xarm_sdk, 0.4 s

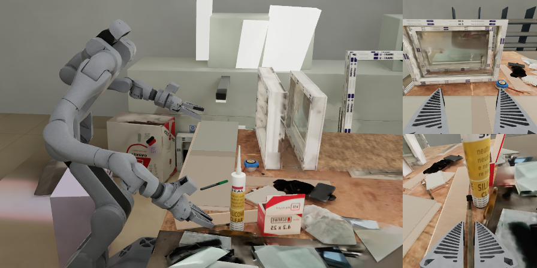R 443 -465 31, 67 35 -65, 33 -93 -16, 22. L 340 257 207, 94 0 -35, 0 -100 -1, 119. Camera 544 -1768 840, -9 93 -34, 100 10 0
right.set_servo_cartesian([442.6, -465.0, 30.8, -166.6, -47.7, 9.6])
right.set_gripper_position(154)
left.set_servo_cartesian([339.7, 256.5, 207.3, -179.1, -69.6, -0.9])
left.set_gripper_position(844)

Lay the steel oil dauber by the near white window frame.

right.set_servo_cartesian([439.0, -465.5, 35.5, -166.6, -47.3, 9.5])
right.set_gripper_position(163)
